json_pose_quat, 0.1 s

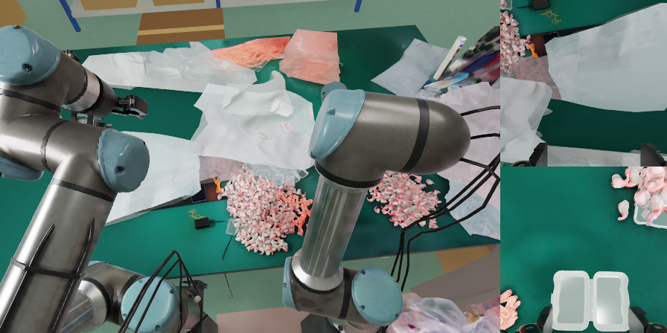R 533 -312 25, -3 -24 -97, -99 12 0, 73. L 373 309 436, 49 0 -87, 2 100 1, 87. Camera -114 24 934, 55 -1 -83, -4 -100 -2
{"right": {"position": [0.533, -0.312, 0.025], "rotation": [0.092, 0.657, -0.744, 0.082], "gripper": 0.073}, "left": {"position": [0.373, 0.309, 0.436], "rotation": [0.255, 0.012, 0.967, 0.003], "gripper": 0.087}}

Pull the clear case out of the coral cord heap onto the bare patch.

{"right": {"position": [0.533, -0.312, 0.016], "rotation": [0.092, 0.657, -0.744, 0.080], "gripper": 0.033}}
